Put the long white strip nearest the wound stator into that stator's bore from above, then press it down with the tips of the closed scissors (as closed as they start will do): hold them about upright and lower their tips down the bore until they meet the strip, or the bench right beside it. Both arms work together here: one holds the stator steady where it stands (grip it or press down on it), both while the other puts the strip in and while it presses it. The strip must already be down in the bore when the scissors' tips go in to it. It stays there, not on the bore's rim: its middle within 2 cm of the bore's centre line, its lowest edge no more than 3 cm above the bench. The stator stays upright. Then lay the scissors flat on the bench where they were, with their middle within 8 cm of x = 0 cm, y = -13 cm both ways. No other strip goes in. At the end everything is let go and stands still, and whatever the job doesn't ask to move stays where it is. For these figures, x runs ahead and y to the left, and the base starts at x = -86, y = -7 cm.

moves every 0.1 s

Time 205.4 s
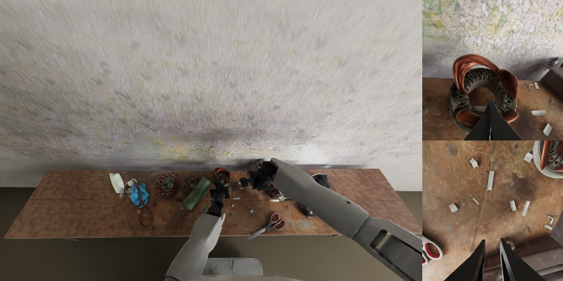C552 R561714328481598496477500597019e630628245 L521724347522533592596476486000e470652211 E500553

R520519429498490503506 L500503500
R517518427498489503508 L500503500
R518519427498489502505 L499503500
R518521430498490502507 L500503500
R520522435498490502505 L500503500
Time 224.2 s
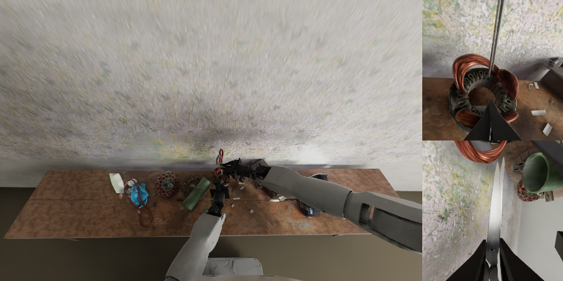C552 R517695354415537538462508408016e628619266 L521724347522534592596476486000e470652211 E500553

R504524502 L500503500
R496520497e491497515 L500503500
R492517496e490494519 L500502500
R493514504
R495501513
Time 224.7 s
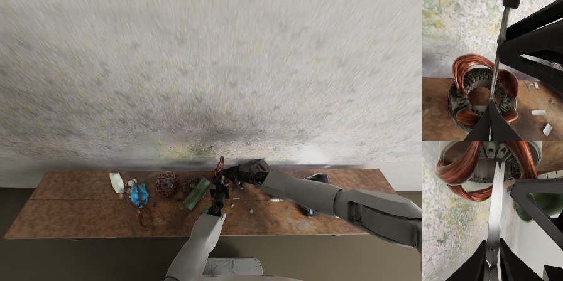C552 R520708353416539537462507408016e623619270 L521724347522534592596476486000e470652211 E500553

R496502508
R497508502e493499509 L500501500
R495510499e492499509
R494508500
R495503505
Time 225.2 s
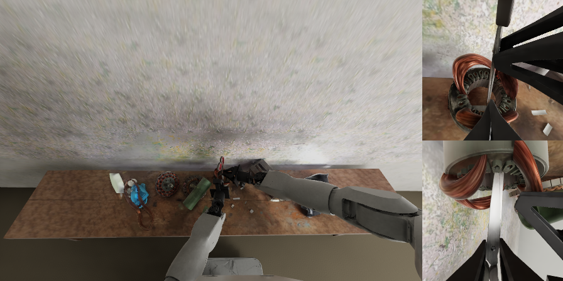C552 R520711354416539538462507408016e620619272 L521724347521534592596476486000e470652211 E500553

R496505503
R496507501
R495505499
R495502498
R496501498
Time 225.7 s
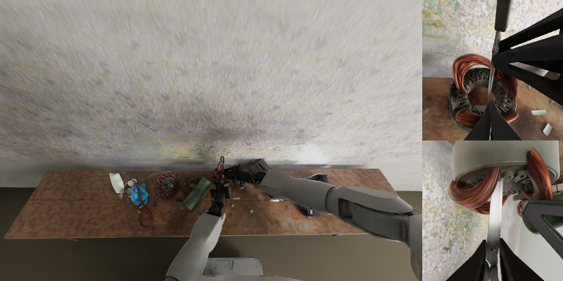C552 R520713356416539539461508408016e619620272 L521724347521534592596476486000e470652211 E500553

R497501499
R497501499 L500500500
R496501499
R497501500
R497501499
R498501499 L500502500
R499502500 L500502500
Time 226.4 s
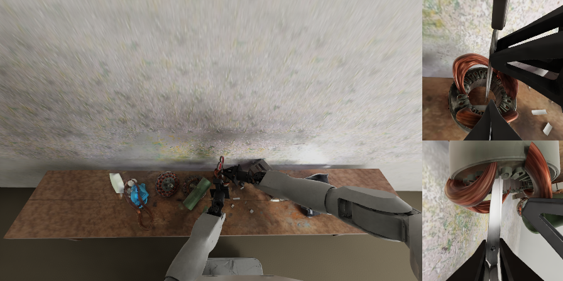C552 R519712355416538539461508408016e618620272 L521724347522534591596476486000e470652211 E500553

L500502500
L500503500
L500503500
R501502500 L500504500
R501502500 L500504500
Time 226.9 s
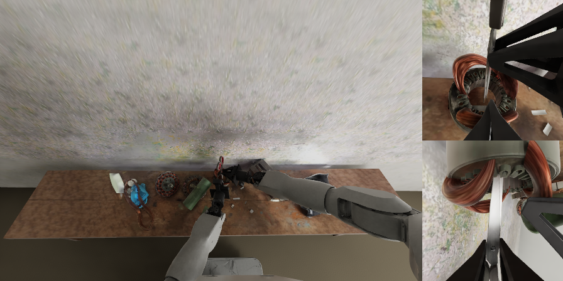C552 R519712355416538538461508408016e618620272 L521724347522534592596476486000e470652211 E500553

R501502500 L500503500
R501502500 L500503500
L500502500
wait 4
L500502500
hold
hold
R499504499
R499508498
R499508498 L500501500
R497509497
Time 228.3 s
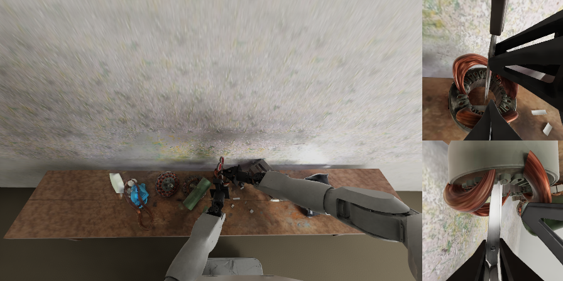C552 R519714355416538539461508408016e617621272 L521724347522534591596476486000e470652211 E500553

R496510497
R496508497
R496507498 L500502500
R498505499 L500502500
R498504499 L500502500
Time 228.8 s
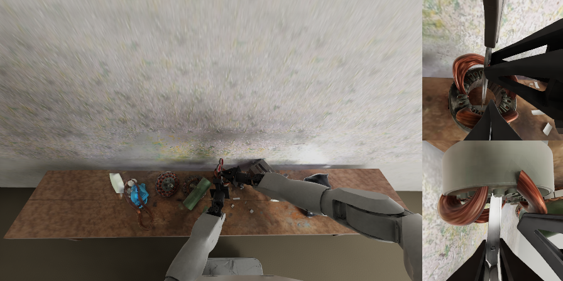C552 R519716355416538539461508408016e615622272 L521724347522534591596476486000e470652211 E500553

R498503499 L500503500
R498503500 L500502500
R498504499 L500503500
R498503499 L500503500
R499504500 L500503500
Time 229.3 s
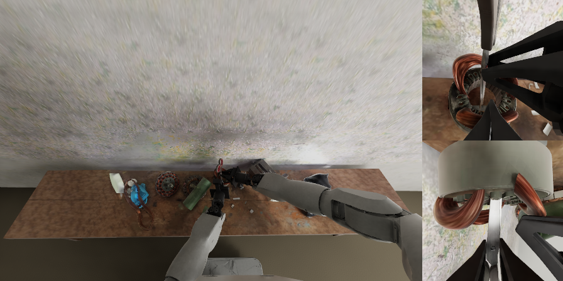C552 R518717354416538538462508408016e615622272 L521724347522534592596476486000e470652211 E500553

R500505500 L500503500
R501505500 L500502500
R501505500 L500502500
R501505499 L500502500
R501505499 L500502500
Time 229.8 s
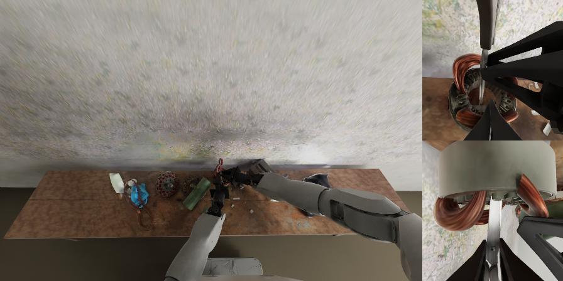C552 R518717355415537538462508408016e614623272 L521724347522534592596476486000e470652211 E500553

R501505499 L500502500
R501505499
R501504499 L500502500
R500504499
R500504499
R501503499
R500503499
R500500500 L500501500
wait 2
R502501501
R502501501
hold
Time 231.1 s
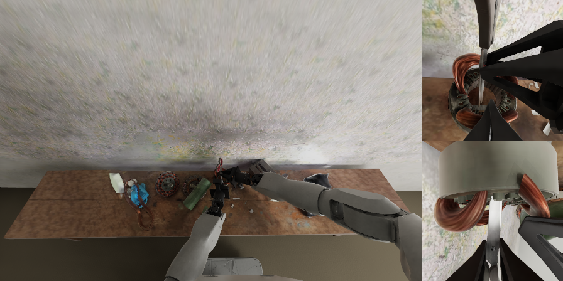C552 R518717355416537539461507408016e614623272 L521724347522534591596476486000e470652211 E500553

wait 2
L500502500
L500503500
L500503500
L500503500
L500503500
L500504500
L500504501
L500503501
L500503500
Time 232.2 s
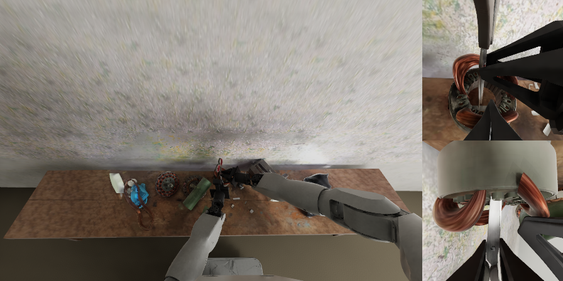C552 R518717355416537539461507408016e614622272 L521724347522533592596476486000e470652211 E500553

R500502500 L500503500
R500499503 L500502500
R500496506 L500503500
R500491506 L500502500
R500486505 L500502500
R502469503 L500502500
R504456503 L500503500e494502503
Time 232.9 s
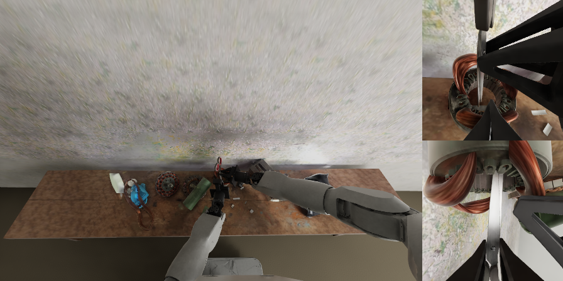C552 R516710353416539537462506408016e619619272 L521724347521534592596476486000e470652211 E500553

R511447502501501501490 L500503500e493502504
R517446504501503501490 L498502501
R540464494495508503490 L500502500
R561483485490514504490 L500502500
R572499476486517503490 L500502500
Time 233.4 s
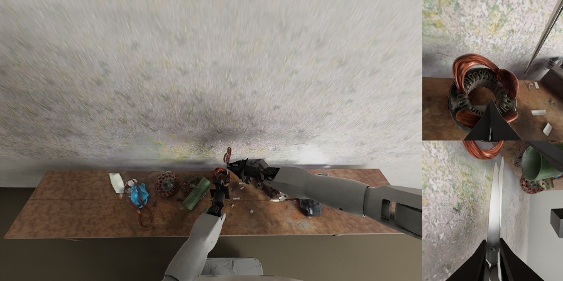C552 R526689352417536542455500411016e637609268 L521724347522534592596476486000e468652211 E500553

R576507469484518502490e549486451 L500502500
R564507468482521504490e541489452 L499495498
R550505468481523505490e533491456 L499487496
R532510466480523505490 L496474488
R519511467479523506490 L496463481
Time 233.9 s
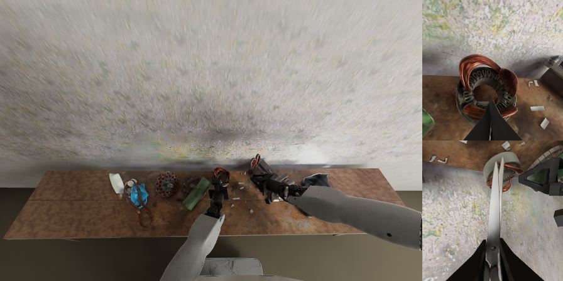C552 R556695337437551558424470443016e655602247 L519719344521537591596477488000e465652206 E500553

R511510466479522507490 L492458478
R512509468480522506490 L488460478
R515510470480523505490 L478464479
R518510470480524505490 L471467481
R516510470480524506490 L464469483
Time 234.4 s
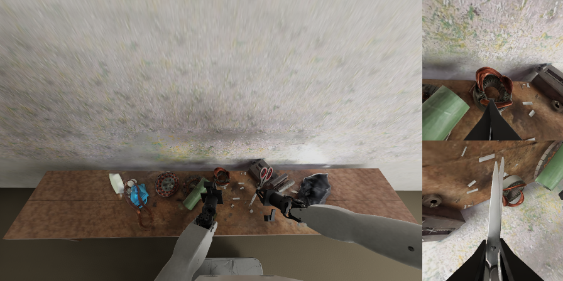C552 R563700321456568558414449494016e659602237 L508703334521536591596476488000e453650190 E500553

R513511470480523506490 L461471483
R509512472481523505490 L461471483
R506512474481524505490 L462472482
R501515474481524506490 L480482488
R497517475480523506490 L497491495
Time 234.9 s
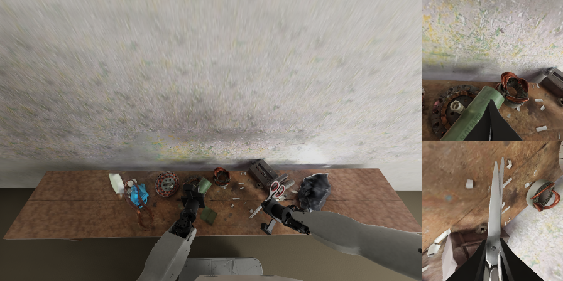C552 R568707307472584546428450548016e660603232 L489693327519537591597478488000e438645180 E500553

R492520476480524506490 L507495501
R485520478481524506490 L508494502
R482522478481523506490 L506494503
R483524478480523506490e481528492 L505493503
R488529482479524505490e479530491 L504495502
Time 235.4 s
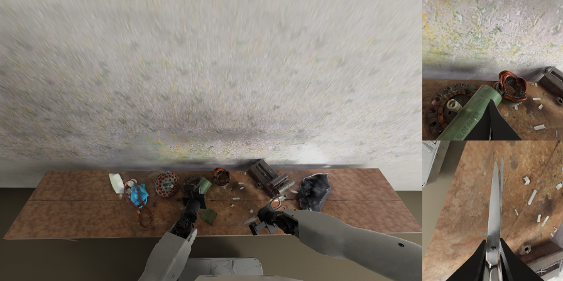C552 R563715296477594526458467584016e655611230 L490693326520537591597477488000e439645180 E500553

R491534483479524505490 L503497501
R493540485479524506490 L502499501
R495542488479524506490
R497543494486517503490
R497543497492510501490
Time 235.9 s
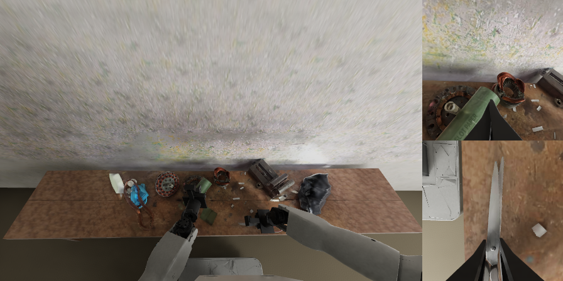C552 R563736291476597501498498600016e643624227 L491692327521536591596476487000e439645180 E500553

R496526499496504501490
R494509499
R495499502
R499500504
R499500504
R500500504
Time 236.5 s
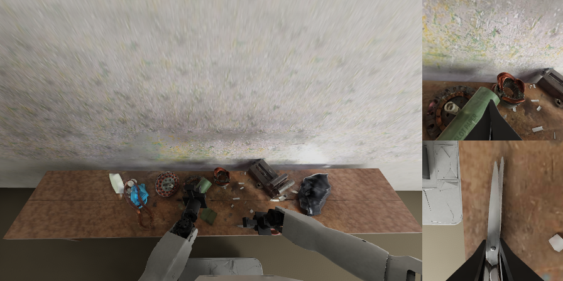C552 R561740289475597499500501600016e640627227 L491692327521536591596476487000e439645180 E500553

R500500503
R500501502
L500502500
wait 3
L500502500
hold
L500502500
L500502500
hold
L500502499
hold
L500502500
hold
L500502499
L500502499
hold
hold
R500504500
R500507500
R500508500
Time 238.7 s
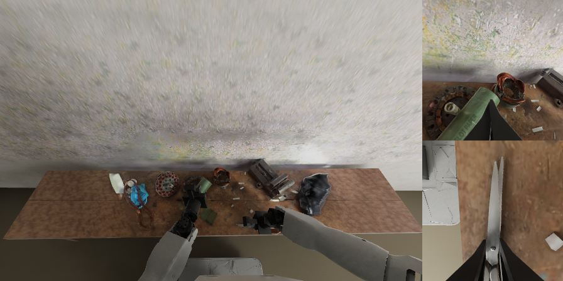C552 R561741290475597499500501600016e640627227 L491692327521535591596477487000e439645180 E500553

R500508499
R497508499
R497509499
R500500500
R500500500
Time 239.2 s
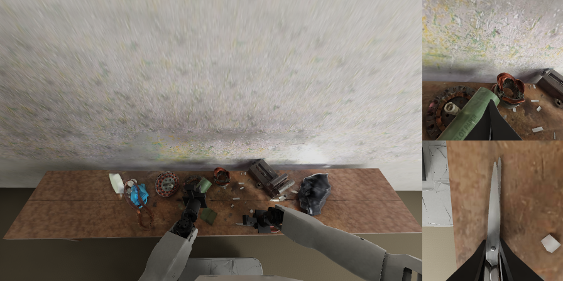C552 R561741292474596500500500600016e639628228 L491692327521535591596476487000e439645180 E500553

R501501499
R500503498
R501503497
R501503497499500500519
R501503498499500500519
R500503498500500500516
R500503498
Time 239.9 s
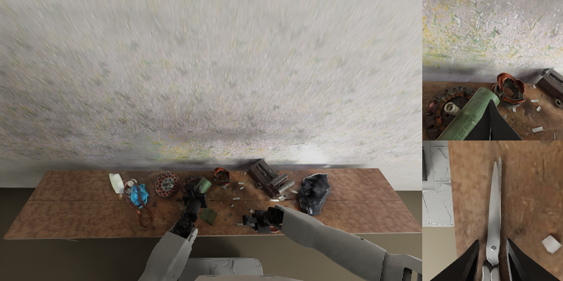C552 R561741291473596499500501600032e639628228 L491692327521535591596476487000e439645180 E500553

R500502498
R500502499
R500502499
R501491499
R501479500
R504467500500500500516
R509461502500500499516
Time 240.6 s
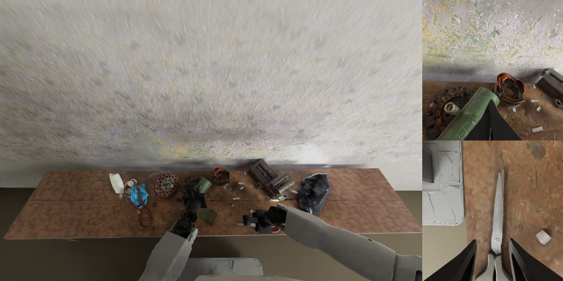C552 R560732290473596499500501600043e643624227 L491692327521535591596476487000e439645180 E500553

R512457503500500499530
R513456503500500499522
R513454505501500500533
R513454504501500500523
R510473502501500499513
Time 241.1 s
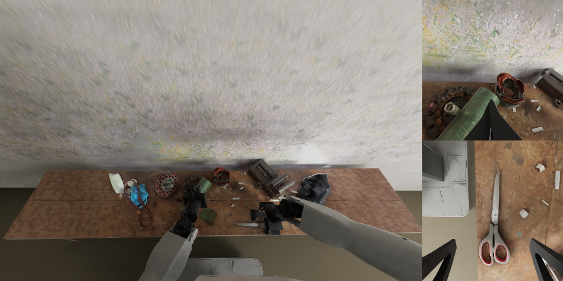C552 R565710291473596499499501600088e653614226 L491692327521535591596476487000e439645180 E500553

R506492502
R502502501
R498502499
R498502500
R498501500
R498501500
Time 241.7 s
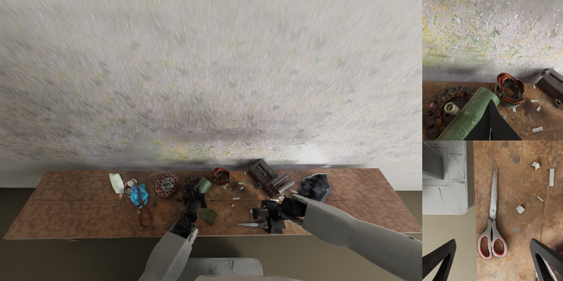C552 R566708291474597499499500600088e655612226 L491692327521535591596476487000e439645180 E500553

hold
hold
R500502500
hold
hold
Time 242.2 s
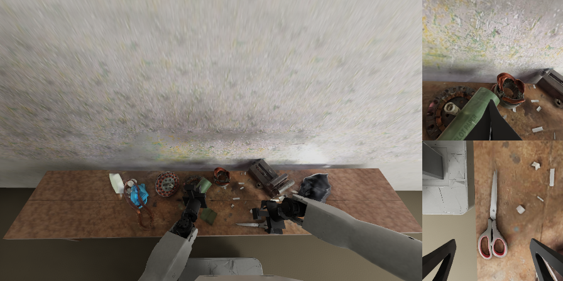C552 R566708291474597499499500600088e655612226 L491692327521535591596476487000e439645180 E500553

hold
hold
hold
hold
hold
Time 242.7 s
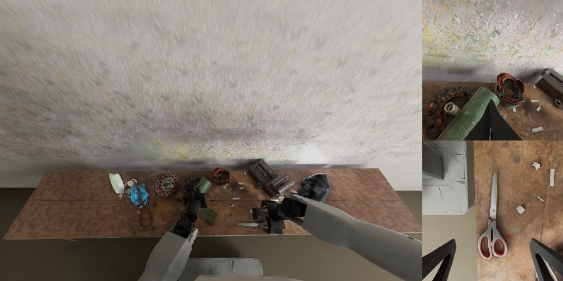C552 R566708291474597499499500600088e655612226 L491692327521535591596476487000e439645180 E500553

hold
hold
hold
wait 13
L500502500
done
